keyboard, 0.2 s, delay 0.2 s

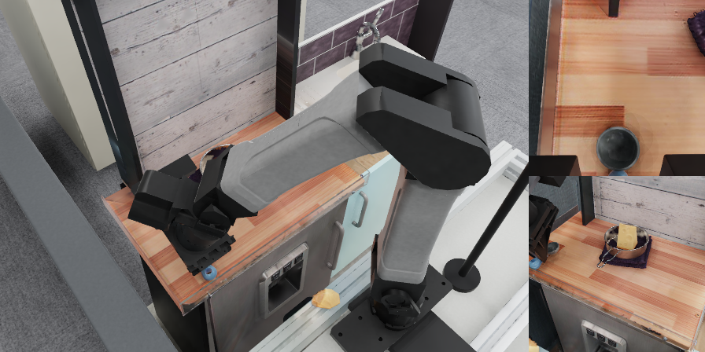R -97 687 384, -29 88 37, 77 -2 64, 15. Camera 706, 0 77 64, 100 0 0

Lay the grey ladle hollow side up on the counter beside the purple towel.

> d7 r1 s1 l2 x15
